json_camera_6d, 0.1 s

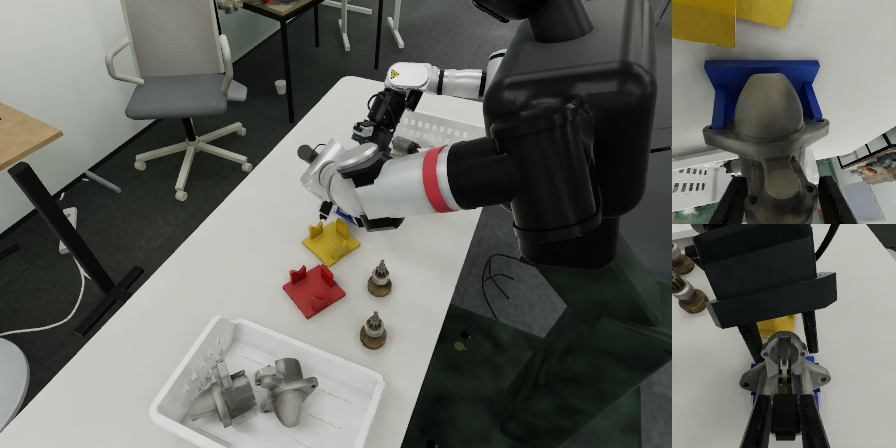R 76 -176 1190, -43 89 17, -78 -46 42, 20. L 35 -112 1179, 23 6 97, -85 -47 23, 52. Camera 913, 0 -68 -73
{"right": {"position": [0.076, -0.176, 1.190], "rotation": [-0.449, -0.047, -0.892, -0.785, -0.457, 0.419], "gripper": 0.020}, "left": {"position": [0.035, -0.112, 1.179], "rotation": [-0.474, 0.878, 0.061, -0.849, -0.474, 0.231], "gripper": 0.052}}

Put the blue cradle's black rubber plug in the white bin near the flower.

{"right": {"position": [0.078, -0.177, 1.191], "rotation": [-0.450, -0.045, -0.892, -0.786, -0.455, 0.419], "gripper": 0.009}, "left": {"position": [0.035, -0.112, 1.179], "rotation": [-0.474, 0.878, 0.061, -0.850, -0.474, 0.231], "gripper": 0.010}}
